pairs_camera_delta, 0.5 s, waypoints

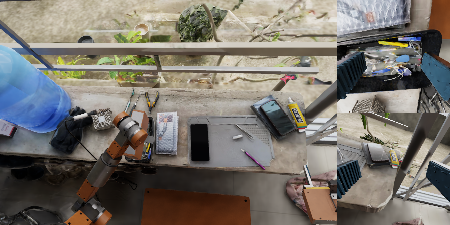R 509 187 655, 11 -76 64, 93 -15 -34, 88. L -103 122 813, 9 35 93, -16 93 -33, 72. Camera 870, -10 -35 -93

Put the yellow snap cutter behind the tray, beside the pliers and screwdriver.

R: position x=+2 y=+1 z=+1 rotation rx=+0.0 ry=+0.1 rz=+0.0 | L: position x=+6 y=+19 z=+50 rotation rx=-0.1 ry=+0.2 rz=-0.3 grip=+1
